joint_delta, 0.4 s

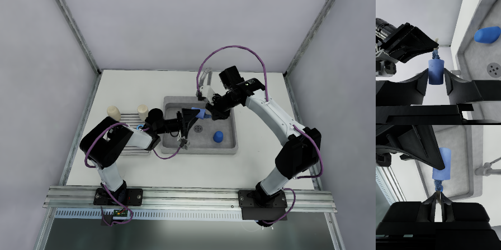R joints 27 94 88 -60 -26 -45, 300 -93 199, 13 55 -83, 98 -22 1, 11. L joints -34 101 35 66 46 91, 313 -24 190, 17 -98 0, 1 0 -100, 42. Camera -169 15 931, 50 0 -86, 1 -100 1

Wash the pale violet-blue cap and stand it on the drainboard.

R484489485500491503489 L500500500500500500458
